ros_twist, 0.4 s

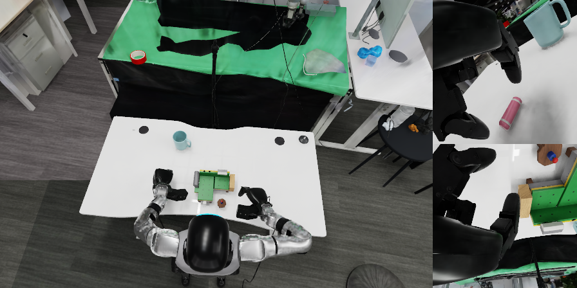R 242 -135 115, 0 49 -87, 90 38 21, 47, tips -11 55 133, -11 113 131, -48 45 63. L 341 254 45, 13 38 -92, -96 29 -1, 68, tips 2 -46 133, 0 -125 133, -40 -46 63. Camera -133 -16 1255, 51 1 -86, 5 -100 2

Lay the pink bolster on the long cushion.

right_twist: {linear: {x: 0.000, y: 0.000, z: 0.000}, angular: {x: 0.00, y: 0.00, z: 0.00}}
right_gripper: {position: 0.053}
right_thumb: {thumb_x: 0.000, thumb_y: 0.000, thumb_z: 0.000}
right_index: {index_x: 0.000, index_y: 0.000, index_z: 0.000}
right_middle: {middle_x: 0.000, middle_y: 0.000, middle_z: 0.000}
left_twist: {linear: {x: 0.009, y: 0.011, z: -0.007}, angular: {x: 0.01, y: 0.01, z: 0.04}}
left_gripper: {position: 0.074}
left_thumb: {thumb_x: 0.000, thumb_y: 0.000, thumb_z: 0.000}
left_index: {index_x: 0.000, index_y: 0.000, index_z: 0.000}
left_middle: {middle_x: 0.000, middle_y: 0.000, middle_z: 0.000}
